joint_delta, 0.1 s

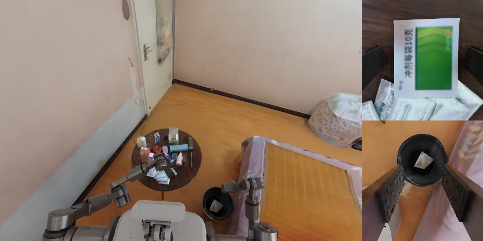R joints 122 -67 -87 -115 29 130 8, 397 -413 637, 28 2 -96, 5 -100 -1, 40. L joints -125 -103 148 -80 -21 93 -9, 532 21 593, 16 -22 -96, -81 -58 0, 87. Camera -114 -56 1858, 69 1 -72, 5 -100 3

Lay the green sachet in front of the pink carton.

R500500500500500500500499 L503499501500504500496494
